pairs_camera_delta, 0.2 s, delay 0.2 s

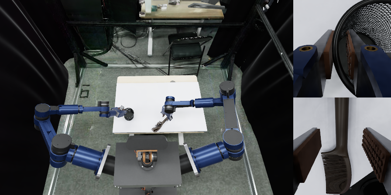R 162 170 1489, 1 48 88, 72 61 -34, 44. L -178 110 1496, 32 -2 95, 83 49 -27, 12. Camera 1449, -1 -49 -87

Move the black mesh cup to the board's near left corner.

R: position x=+0 y=+21 z=+36 rotation rx=-0.2 ry=+0.0 rz=-0.1 grip=+2 | L: position x=+1 y=+2 z=+6 rotation rx=+0.0 ry=+0.2 rz=-0.2 grip=+31
